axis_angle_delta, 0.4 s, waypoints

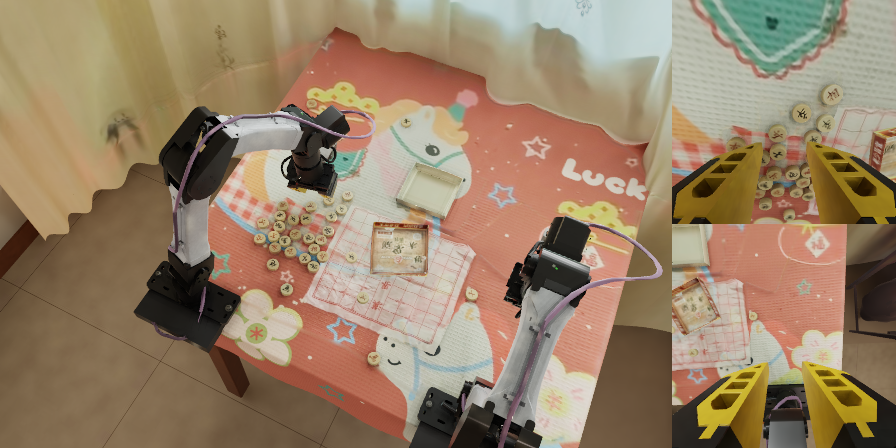R 189 -312 226, 33 -1 -94, -1 -100 0, 34. L 323 188 61, 11 -4 -99, 16 -99 6, 44. Camera -367 -210 1223, 46 23 -85, 44 -90 0

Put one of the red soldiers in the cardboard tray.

right gripper: 3.4
left position: -1.0 0.6 -4.1; rotation: 0.43 0.90 0.08 7.6; gripper: 4.4
